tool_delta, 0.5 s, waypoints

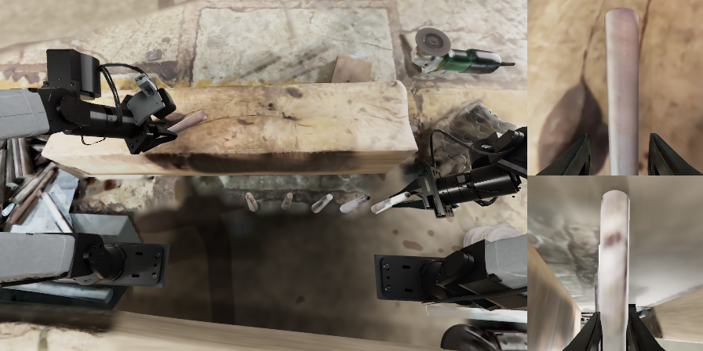R 291 574 98, -67 74 -8, 11 -2 -99, 17. L -227 512 251, 50 82 28, 50 0 -87, 37. Camera 533, -2 96 27, 100 2 0

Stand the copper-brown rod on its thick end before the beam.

R502497498501500500483 L501501500500500500499
